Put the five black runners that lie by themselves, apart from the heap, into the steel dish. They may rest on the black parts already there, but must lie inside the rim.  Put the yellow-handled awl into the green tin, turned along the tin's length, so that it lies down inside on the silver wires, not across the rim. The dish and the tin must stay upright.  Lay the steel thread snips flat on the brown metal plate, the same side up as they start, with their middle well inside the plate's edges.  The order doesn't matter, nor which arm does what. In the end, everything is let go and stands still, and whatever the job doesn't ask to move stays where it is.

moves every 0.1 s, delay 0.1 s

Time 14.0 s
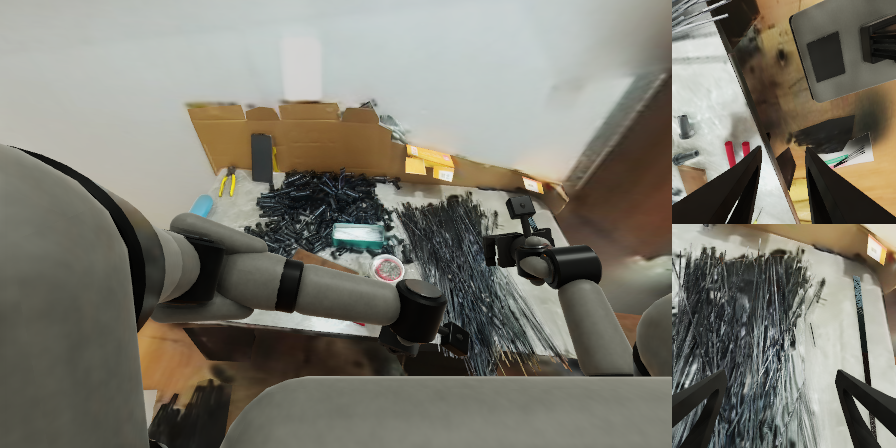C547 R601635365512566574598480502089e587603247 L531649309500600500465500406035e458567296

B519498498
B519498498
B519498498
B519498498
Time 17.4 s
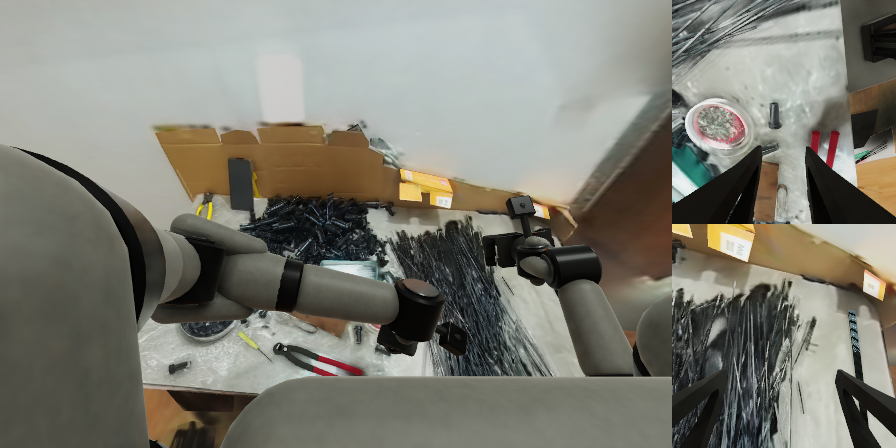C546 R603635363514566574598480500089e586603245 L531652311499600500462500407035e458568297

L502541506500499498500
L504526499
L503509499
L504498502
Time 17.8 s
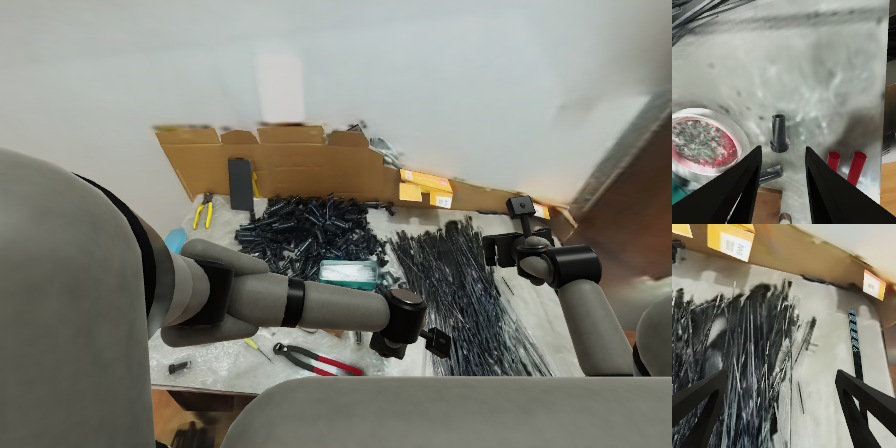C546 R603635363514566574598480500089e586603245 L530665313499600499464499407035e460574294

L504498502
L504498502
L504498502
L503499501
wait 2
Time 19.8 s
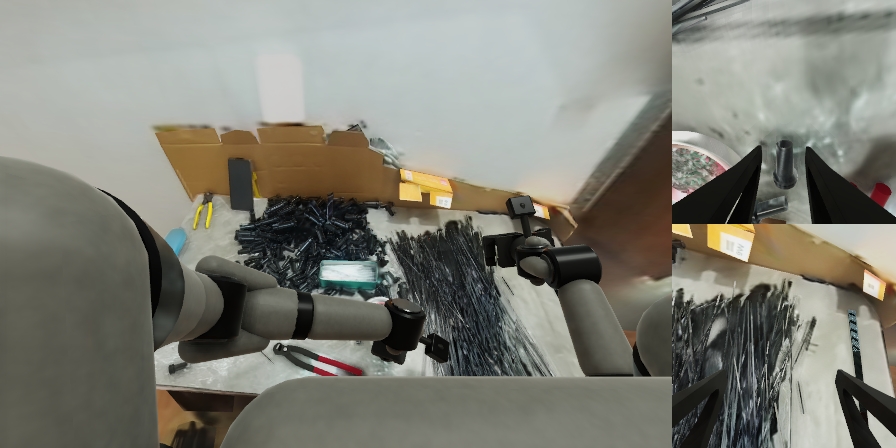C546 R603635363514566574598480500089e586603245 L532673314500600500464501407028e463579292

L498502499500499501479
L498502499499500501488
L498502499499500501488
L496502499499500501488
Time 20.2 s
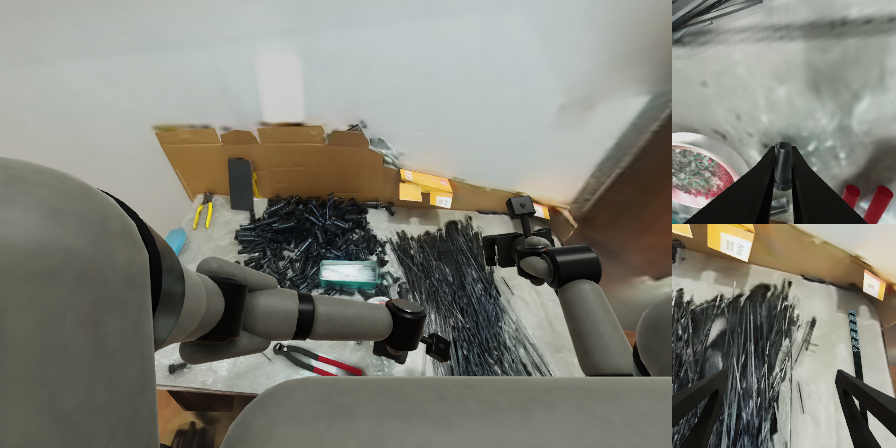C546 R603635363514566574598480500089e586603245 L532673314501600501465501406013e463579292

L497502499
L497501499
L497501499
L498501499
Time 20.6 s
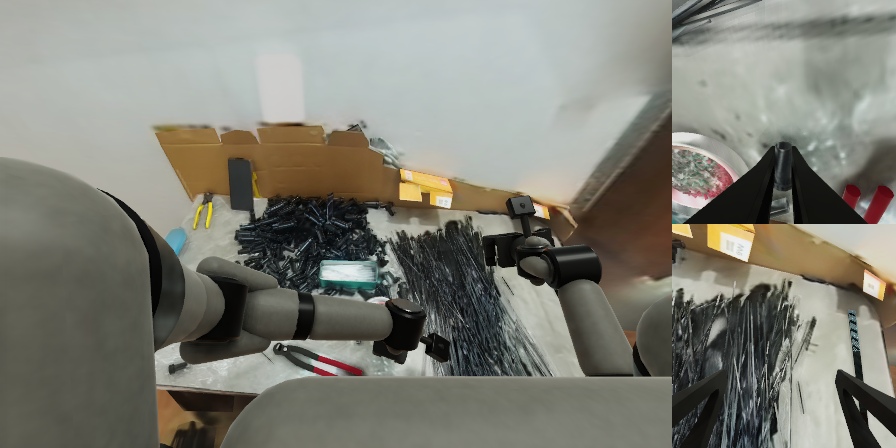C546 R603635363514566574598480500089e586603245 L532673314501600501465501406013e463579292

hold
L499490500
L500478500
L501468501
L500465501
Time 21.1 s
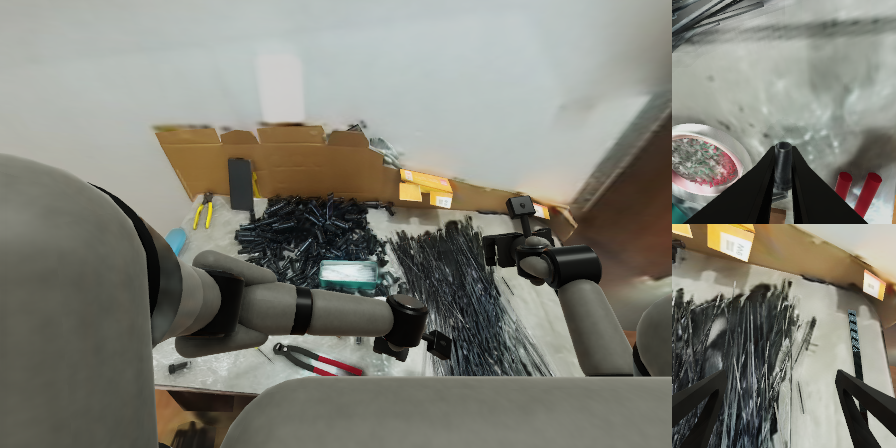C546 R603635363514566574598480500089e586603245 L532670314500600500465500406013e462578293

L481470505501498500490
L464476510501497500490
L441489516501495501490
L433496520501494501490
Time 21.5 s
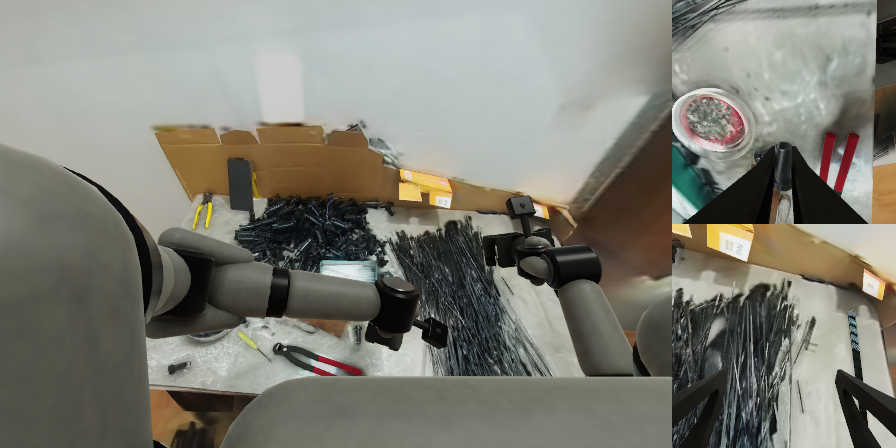C546 R603635363514566574598480500089e586603245 L524658315501600500466500406013e453569295

L430499519501493501490
L432499518501493501490
L434498519501493500490
L434498519501492500490
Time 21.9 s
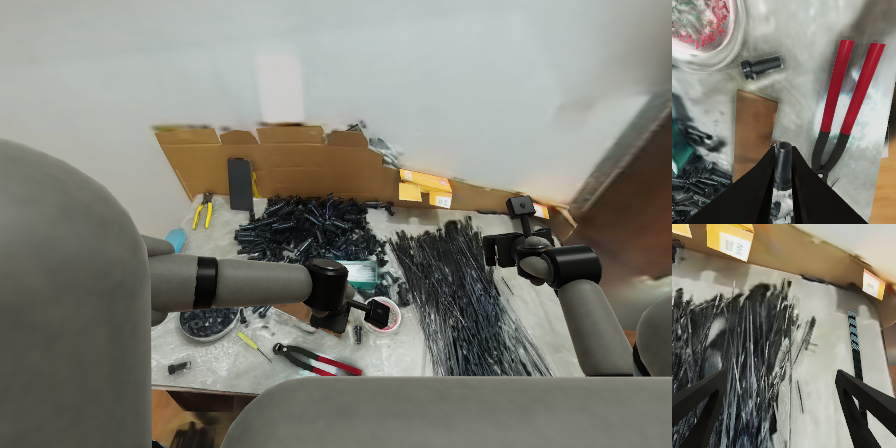C546 R603635363514566574598480500089e586603245 L498658323500600499475499403013e435561289

L433498518501492500490
L433499517501492500490
L431500517501492501490
L431500517501492501490
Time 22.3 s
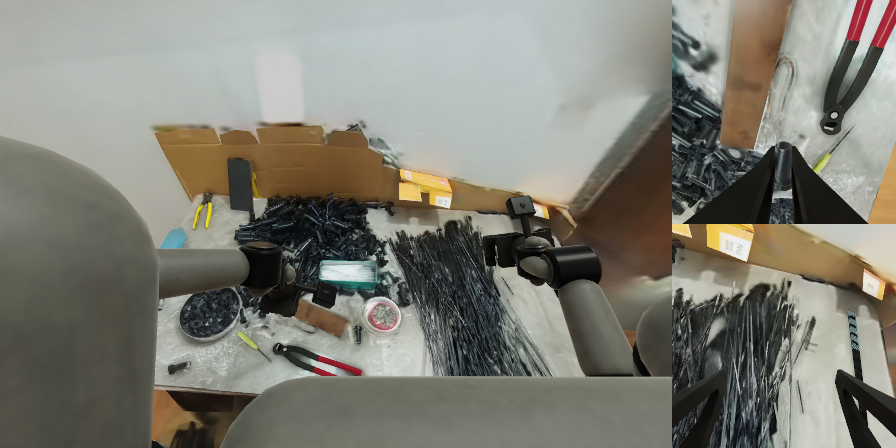C546 R603635363514566574598480500089e586603245 L476657330501600499483500401013e425554282

L434501515501494500490
L434501515501494500490
L447508511500495501490
L460515507500496501490
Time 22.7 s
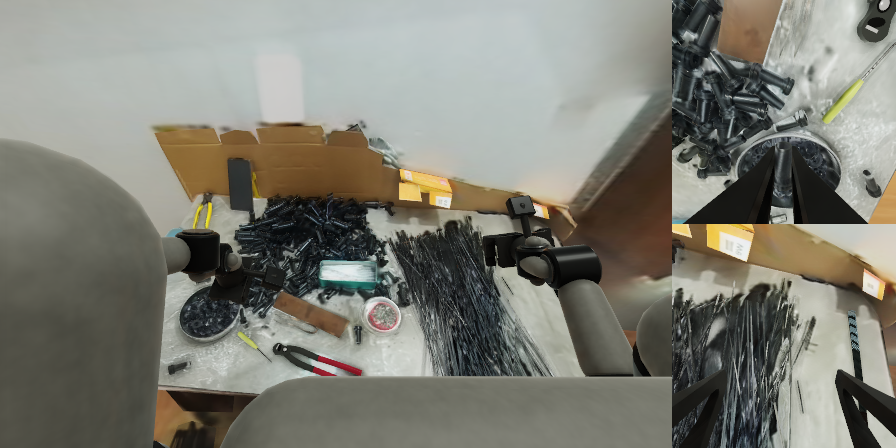C546 R603635363514566574598480500089e586603245 L446657339500600501493501400013e419549277

L485521501
L500523499
L509517501
L507510502
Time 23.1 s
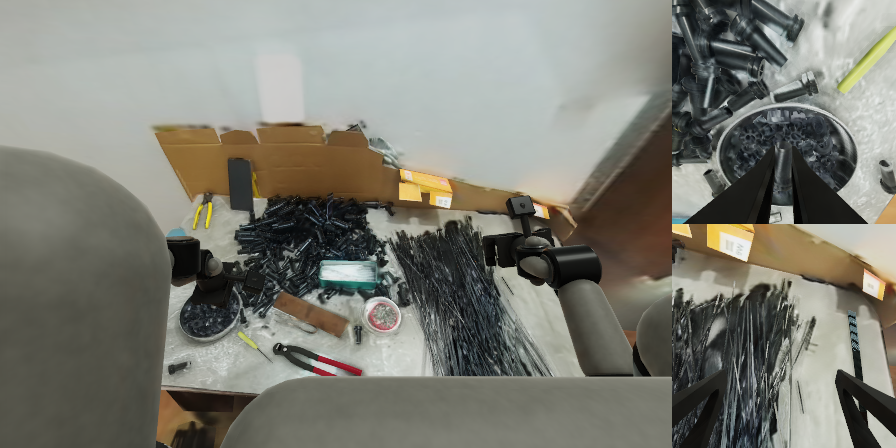C546 R603635363514566574598480500089e586603245 L437664339499600499496499400013e419552277

L503504503
L502502503
L503501503501501499514
L504500504501501499511
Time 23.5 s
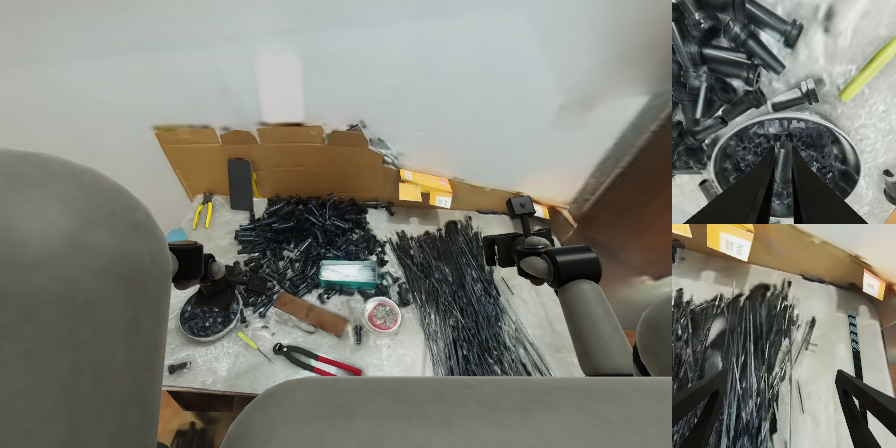C546 R603635363514566574598480500089e586603245 L438666339499600499496499400013e420554277

L503500503501500500509
L503500502
L502500501
L502500501
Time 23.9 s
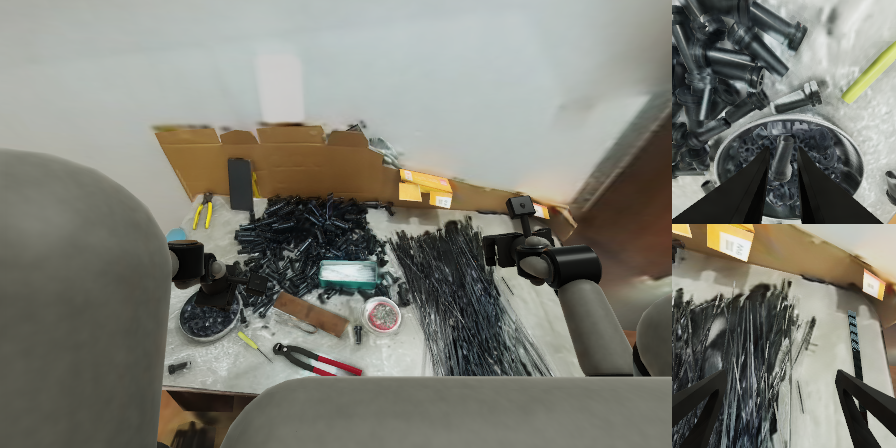C546 R603635363514566574598480500089e586603245 L438666339500600499496499400022e420554277

hold
hold
hold
hold
hold
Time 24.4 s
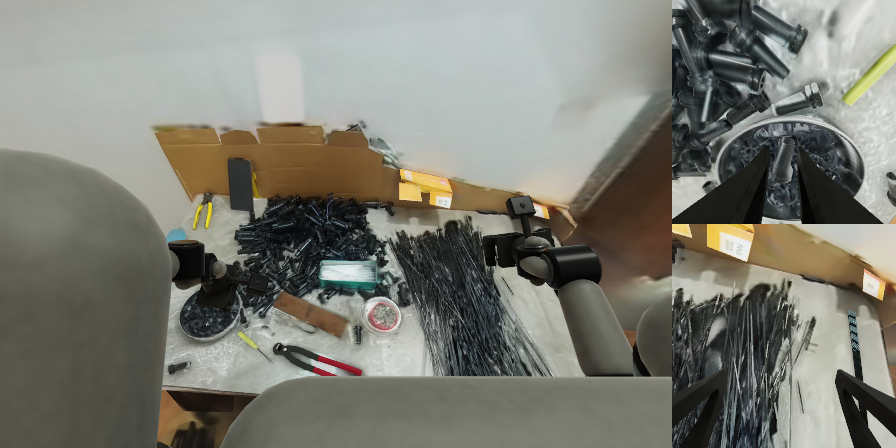C546 R603635363514566574598480500089e586603245 L438666339500600500496500400022e420554277

L500485500
L500470500
L508469487500513500508
L513478472500524501508
L524494460499532500505
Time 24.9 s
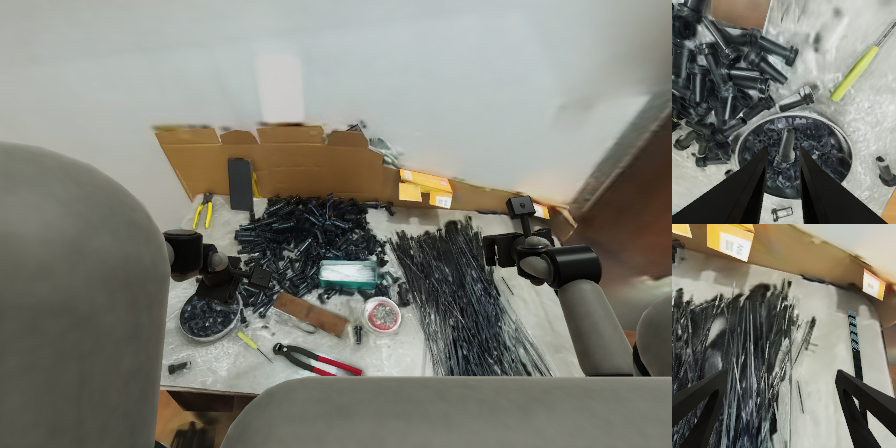C546 R603635363514566574598480500089e586603245 L443657337501600502483502401027e418548275

L525502462499534501500
L517513474501529501500
L512524482500523500500
L503519490499512501500
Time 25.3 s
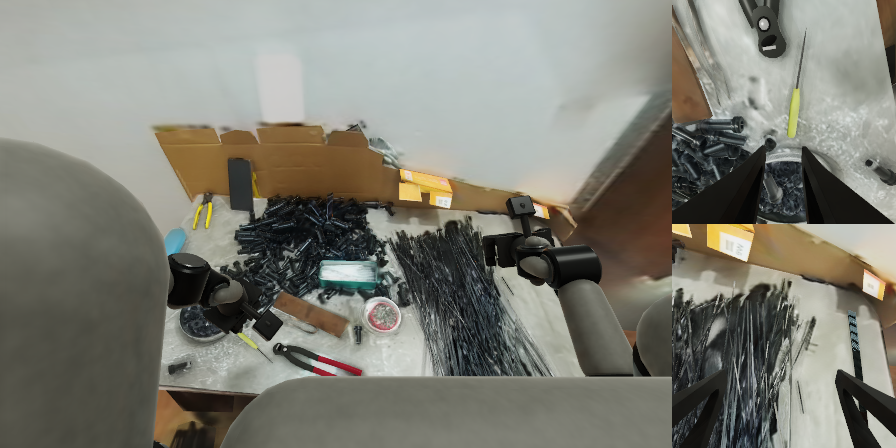C546 R603635363514566574598480500089e586603245 L452660324500600501443501418029e416545272

L503509493499504500500
hold
L498500500
L498499500
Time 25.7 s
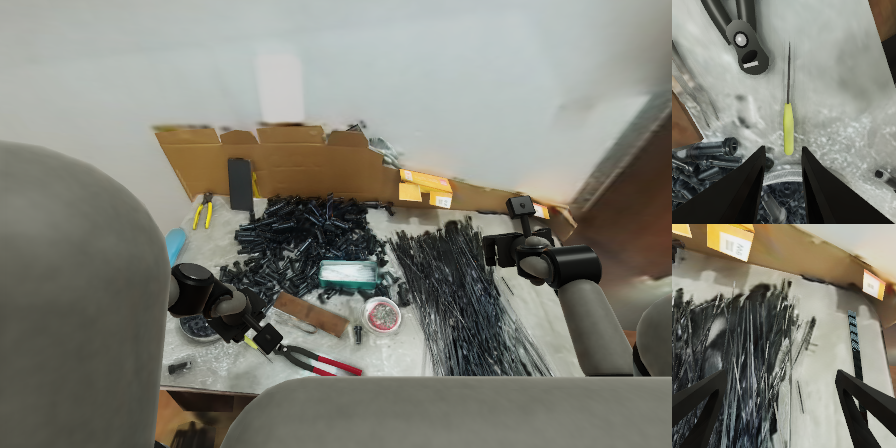C546 R603635363514566574598480500089e586603245 L453664322500600501437501422029e417548273

L497499500
L498500499
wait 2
L498508499
L498514499499499500500
L498516497
L503514497
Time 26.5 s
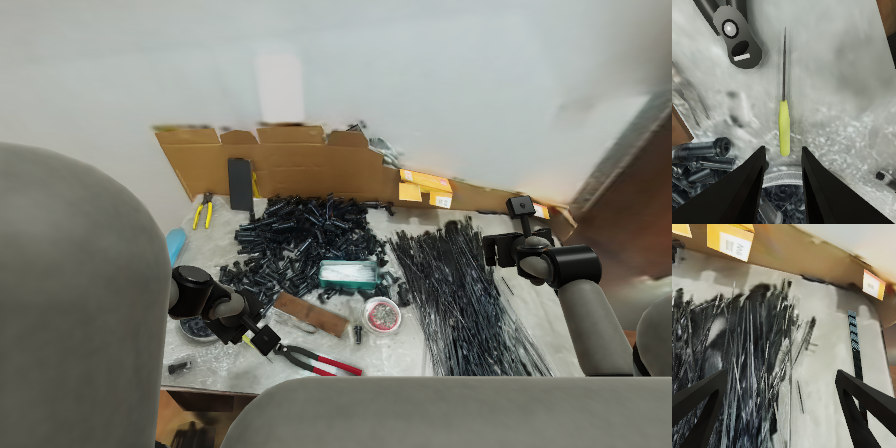C546 R603635363514566574598480500089e586603245 L452667322499600500438500422029e417549273

L502512499
L500510500
L501509499
L502506500
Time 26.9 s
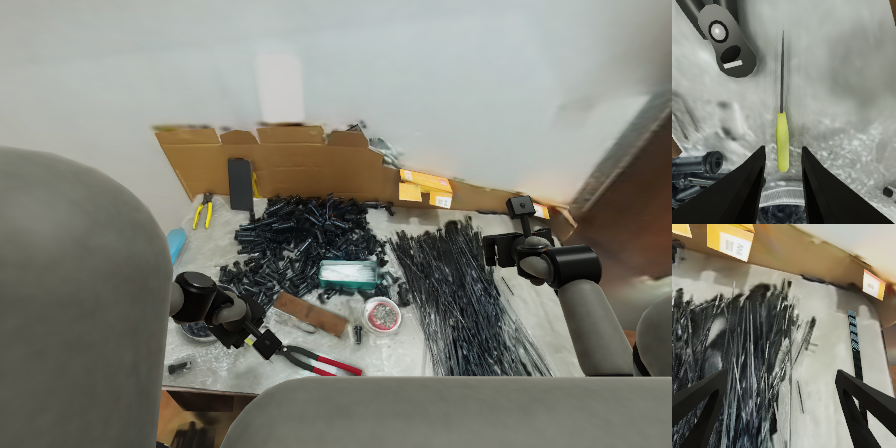C546 R603635363514566574598480500089e586603245 L452670321500600500438500422029e418552274

L501507499
L500508500
L500508499
L502506499500500500471
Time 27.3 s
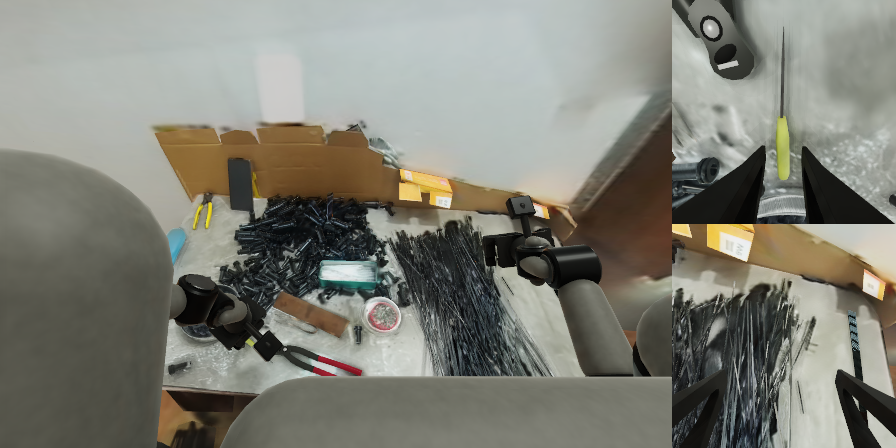C546 R603635363514566574598480500089e586603245 L452673321500600500438500422029e419554274

L502503500500500500471
L501501500500499500485
L500501500500499500491
L500501500500499500491
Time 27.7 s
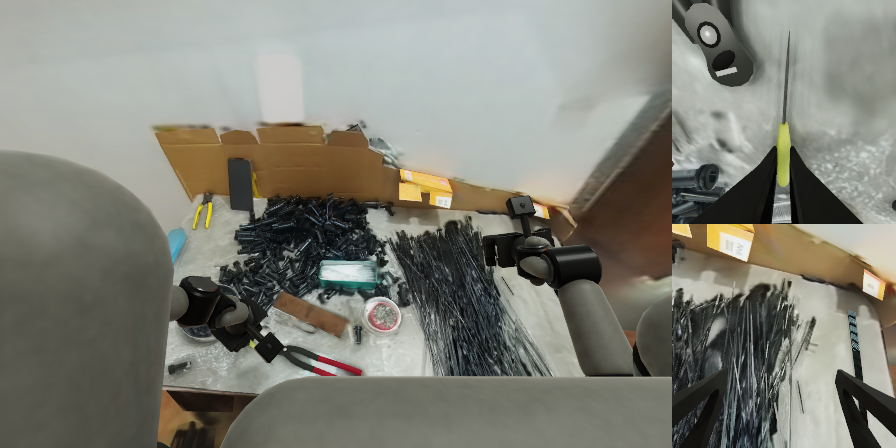C546 R603635363514566574598480500089e586603245 L452674321500600500437500422010e419555275

L500501500500499500491
hold
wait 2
L500490499
L500479499
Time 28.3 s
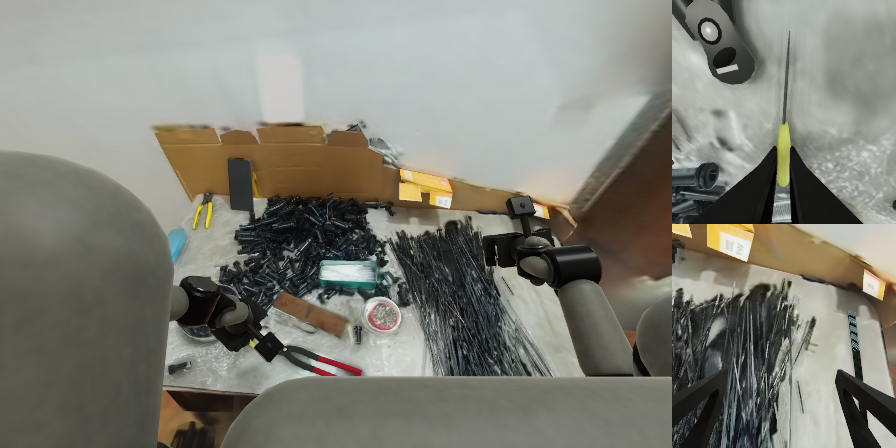C546 R603635363514566574598480500089e586603245 L453673321500600500438500422010e419554274

L499468500
L493464502
L507467512500496501491
L521472523500493501491
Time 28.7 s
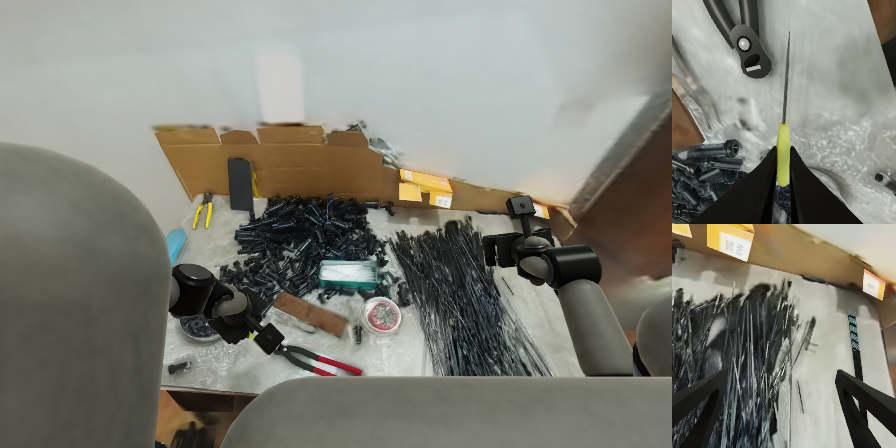C546 R603635363514566574598480500089e586603245 L454663322501600500439500421009e417548273

L541483535500489500491
L554491543501486499491
L559498543500485499491
L556502539499483499491
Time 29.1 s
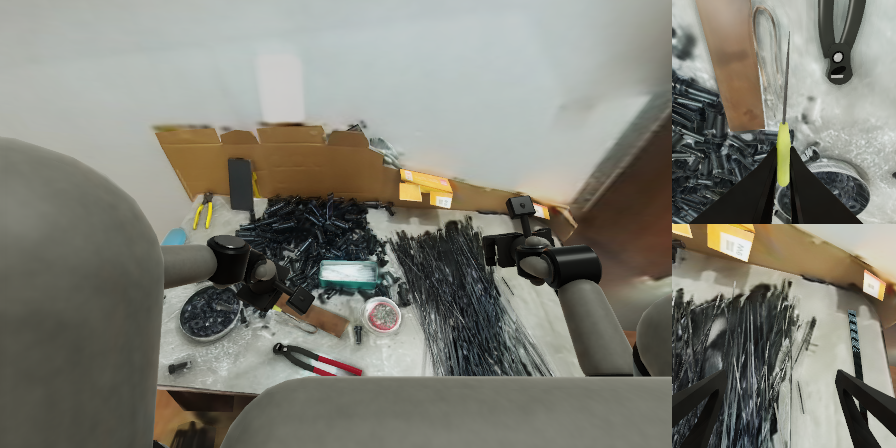C546 R603635363514566574598480500089e586603245 L468656336499600502455501411009e423552280

L556501539499482499491
L559500540499483498491
L559500540499485498491
L559500540499486499491
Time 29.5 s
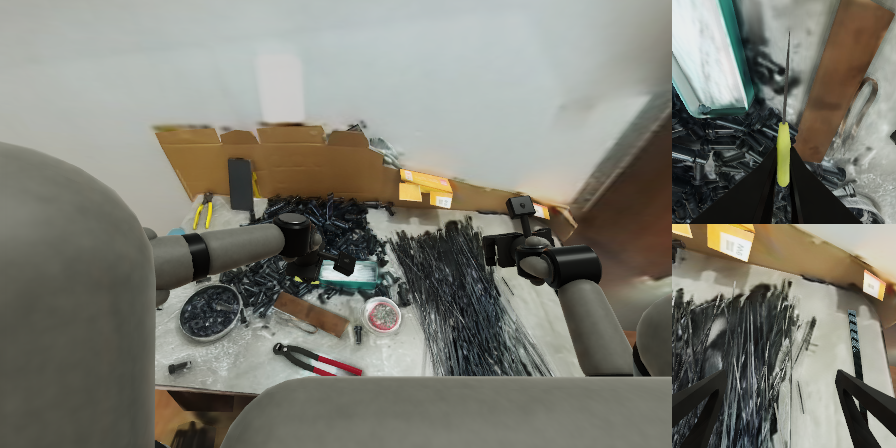C546 R603635363514566574598480500089e586603245 L486657351499600501477501403009e437564291

L546511529499490499491
L536522520500493499491
L518527506
L507524499
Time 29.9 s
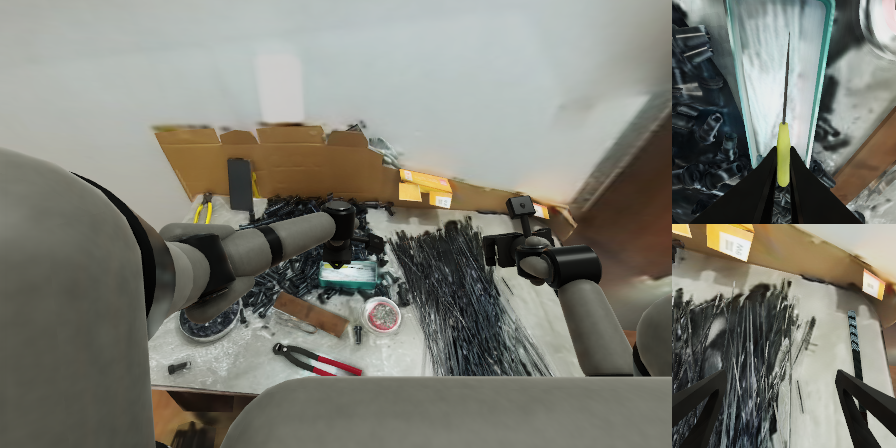C546 R603635362514566574598480500089e586603245 L504663364500600501494500400009e460572299

L503513501
L500508502
L502503502
L502501501
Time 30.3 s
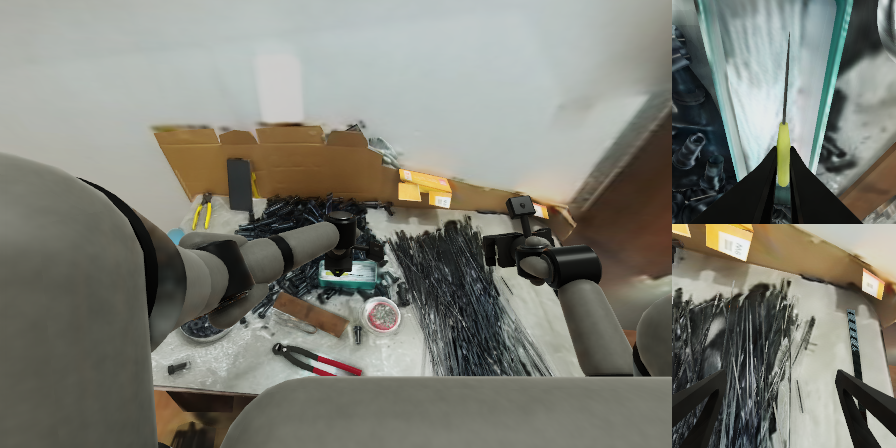C546 R603635363514566574598480500089e586603245 L505669364500600500495500400009e464574298

L501500502500501500514
L500500502500501500511
L500499501500501500509
hold
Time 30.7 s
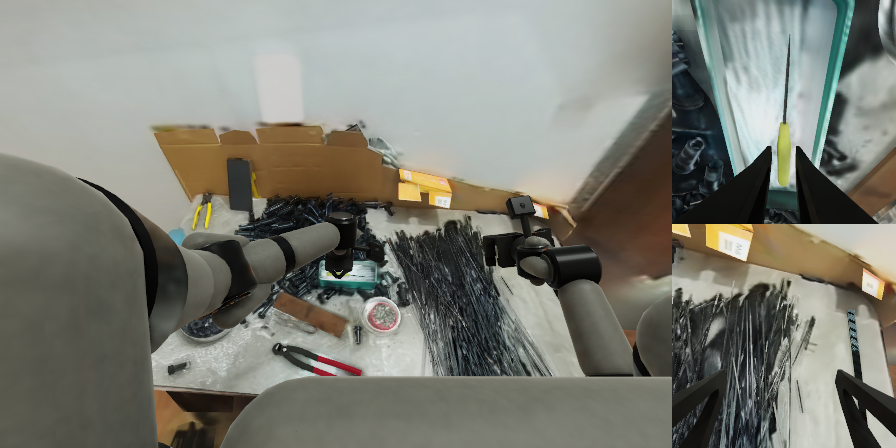C546 R603635363514566574598480500089e586603245 L505669364500600500495500400019e465574298

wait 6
L500485501
L500470501
L485468487501502500517
L468476470500505501517
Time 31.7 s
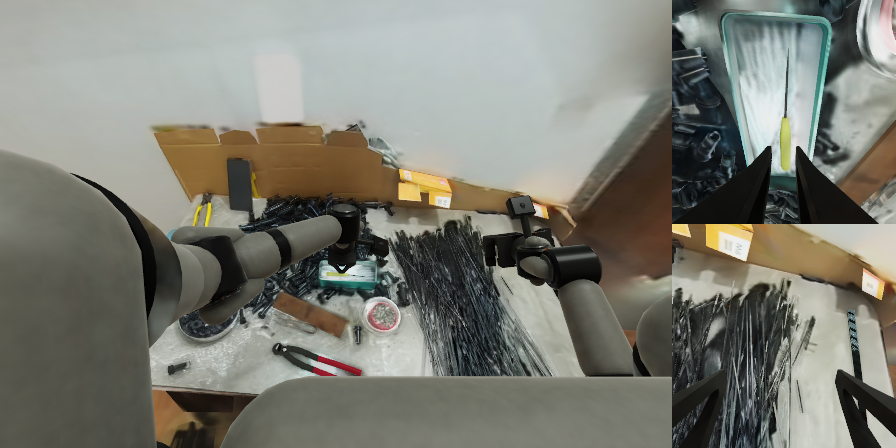C546 R603635362514566574598480500089e586603245 L507661363501600501491501400022e459572298

L449494452499508502510
L440503447499509502500
L442505446500510502500
L446505446500510502500
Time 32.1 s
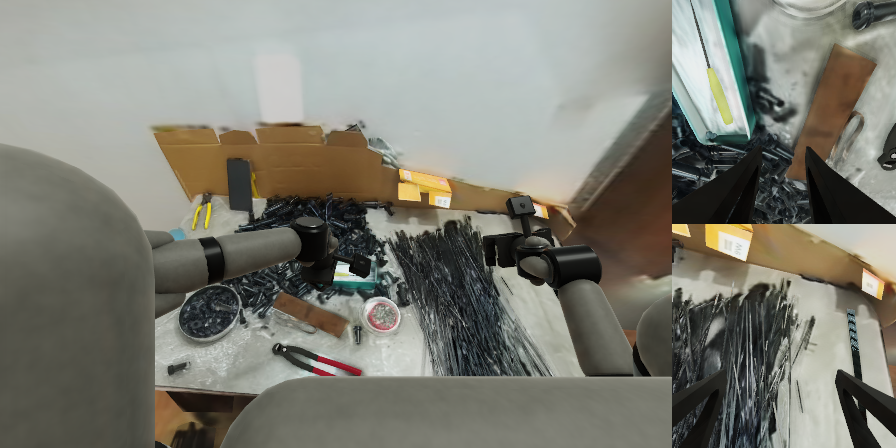C546 R603635363514566574598480500089e586603245 L492657346501600501477501403035e438565290

L460515459499507501500
L472525475499504501500
L488519488
L496508494
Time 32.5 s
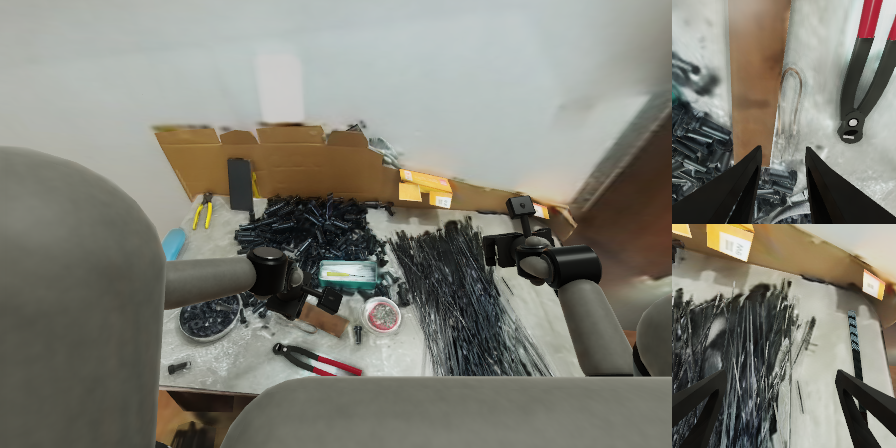C546 R603635363514566574598480500089e586603245 L478662332500600500468500405035e426560282

L498502499
L498501500
L498501500
L498501500
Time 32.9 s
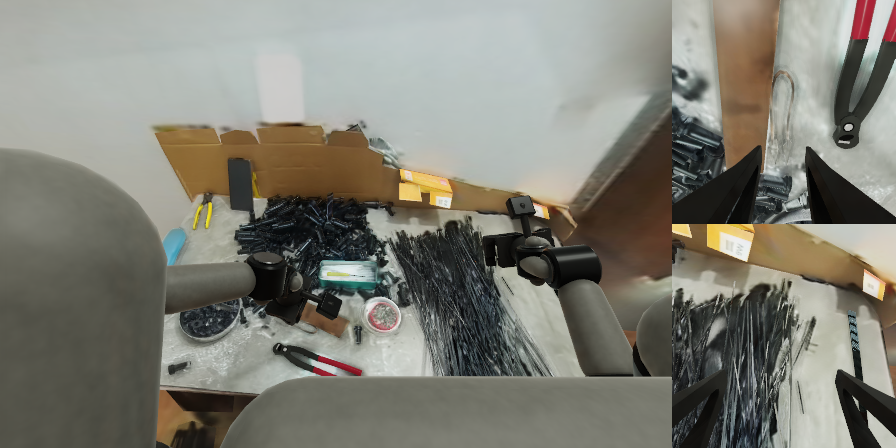C546 R603635363514566574598480500089e586603245 L478663331500600500468500405035e426561281

hold
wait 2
L500509500500502500496
L501517501500504500500
L501521499500503500500
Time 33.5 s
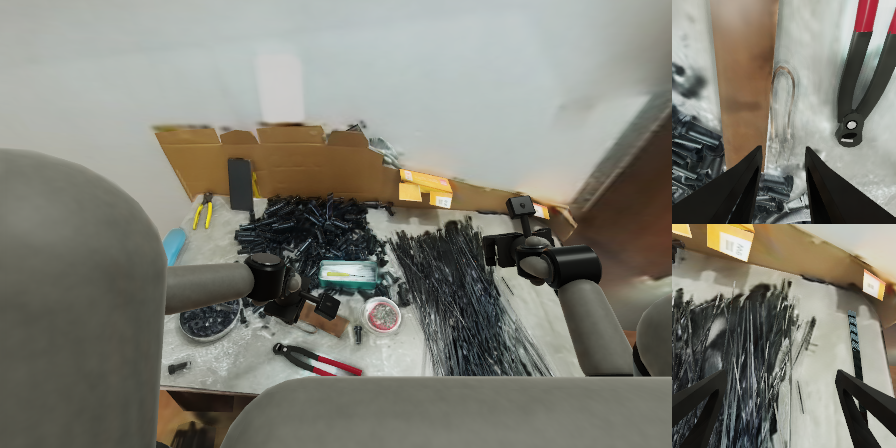C546 R603635363514566574598480500089e586603245 L477665331499600500466500406033e427562281

L506516499
L505509501500501499500
L503508501
L504508501
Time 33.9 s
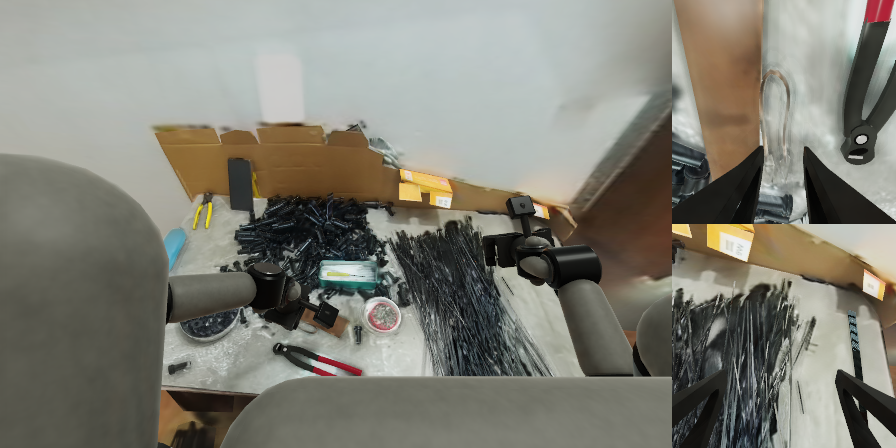C546 R603635363514566574598480500089e586603245 L477671331499600500464500407031e428565281

L504506500
L504504499
L502502499
L501502496
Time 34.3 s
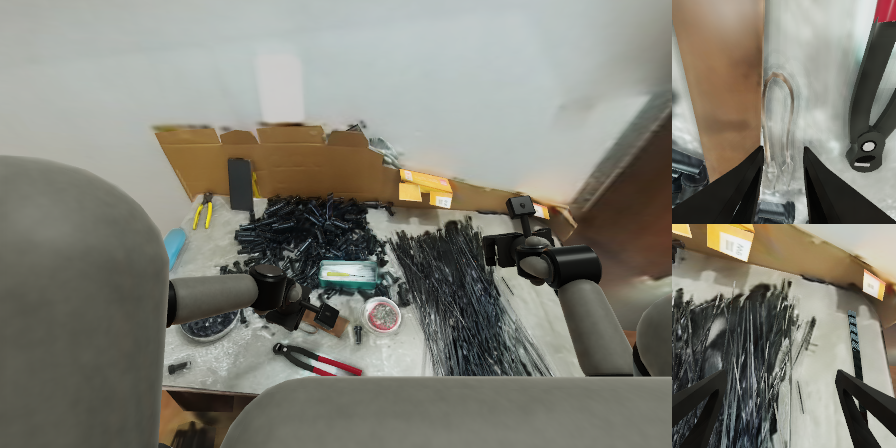C546 R603635363514566574598480500089e586603245 L477673331500600500464500407031e429566281

L501502494
L501501495
L500501494
L500503496
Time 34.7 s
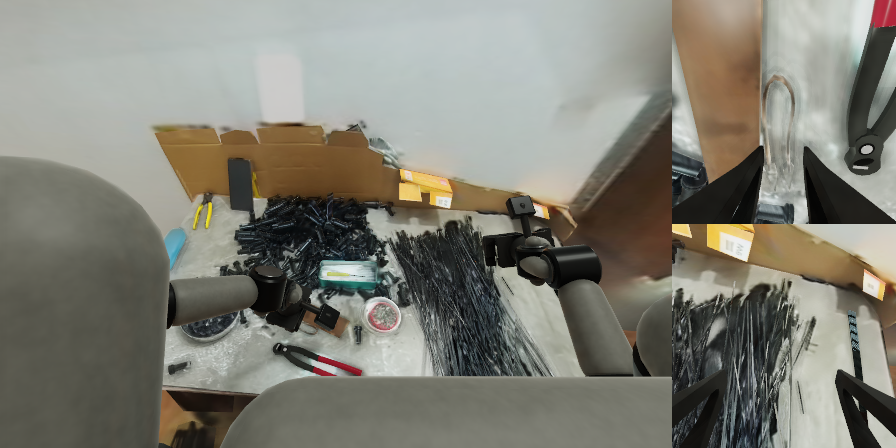C546 R603635363514566574598480500089e586603245 L477673331500600501464501407031e429566281

L501505497
L501505497500500500469
L500503498500500500469
L501502499500500500477
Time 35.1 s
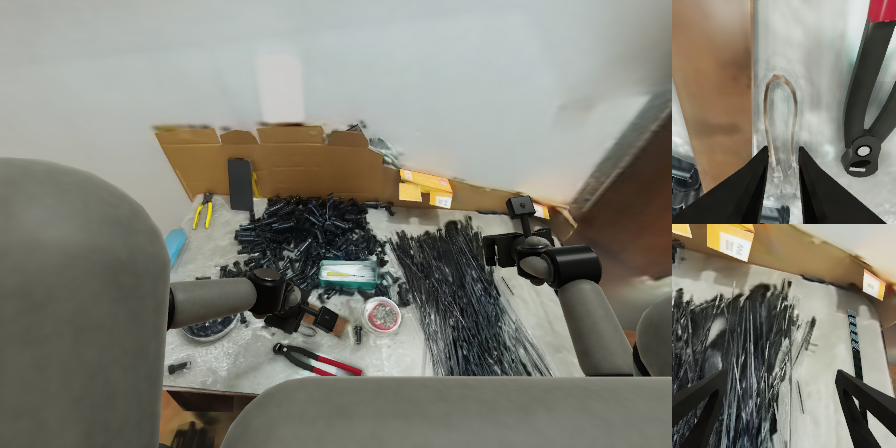C546 R603635363514566574598480500089e586603245 L477674330500600501464501407024e429566281

L502501499499500500477
L502501498499500500477
L501502498
L501501499
hold
L500501498
L500501498
L500501498
L500501498
L500501498
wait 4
L500488499
L500475499
L506471514501503499490
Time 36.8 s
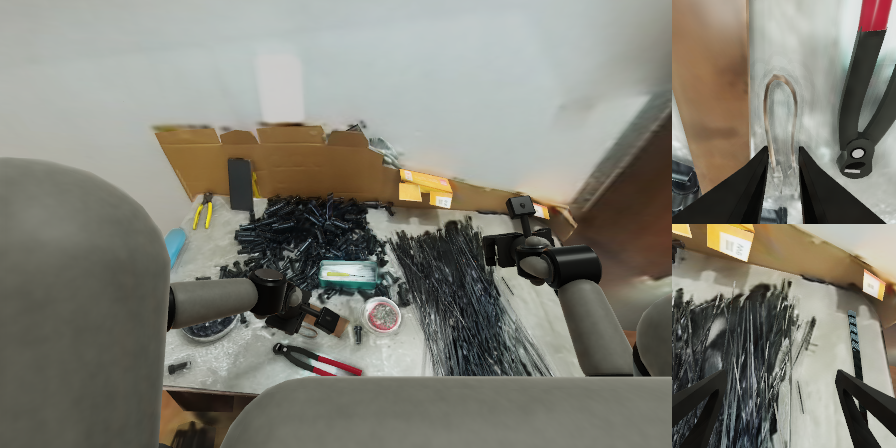C546 R603635363514566574598480500089e586603245 L478672327500600498463499407024e429566281

L506473537504505500490
L509487541504506500490
L516497535503506499490
L511507521502503499490
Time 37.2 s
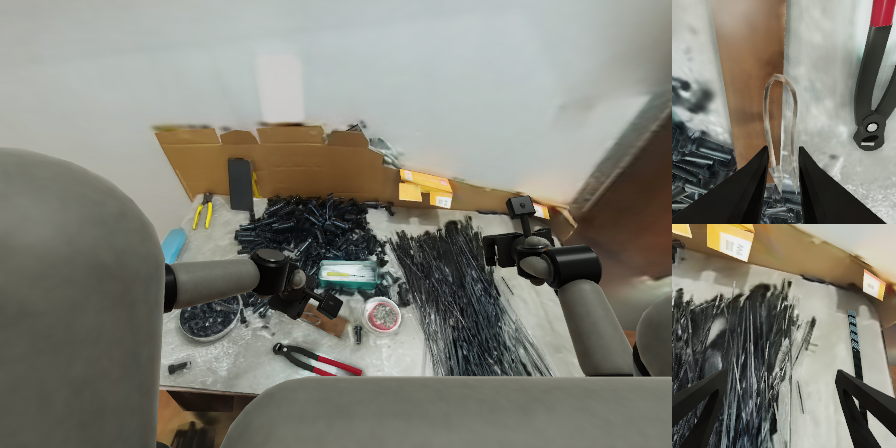C546 R603635363514566574598480500089e586603245 L480667336500600499458499409024e430564284

L506512512
L502511506
L503506507
L503500508
